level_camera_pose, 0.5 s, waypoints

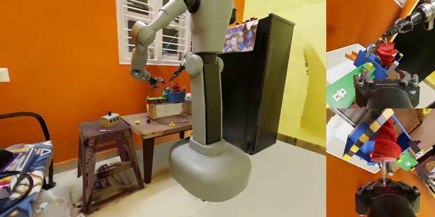R 69 104 1518, -65 76 0, -21 -17 -96, 7. L -10 136 1360, 64 42 65, 76 -48 -44, 80. Camera 450, 0 25 97, 100 -1 0
R517526630435576500479483404007 L498534590564542565576452456080

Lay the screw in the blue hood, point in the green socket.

R511534632446584495477480405000
